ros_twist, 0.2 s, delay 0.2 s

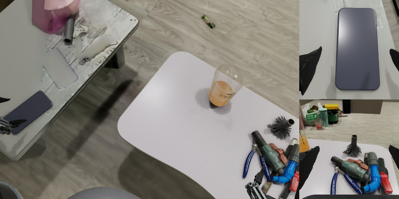R 424 -201 138, 96 16 -24, 16 -99 -1, 92. L 158 532 46, 60 -12 -79, -20 -98 0, 92. Camera 134 11 930, 31 22 -93, 58 -82 0

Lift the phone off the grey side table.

right_twist: {linear: {x: 0.000, y: 0.000, z: 0.000}, angular: {x: 0.00, y: 0.00, z: 0.00}}
right_gripper: {position: 0.092}
left_twist: {linear: {x: 0.017, y: -0.004, z: -0.050}, angular: {x: 0.00, y: 0.00, z: 0.00}}
left_gripper: {position: 0.092}
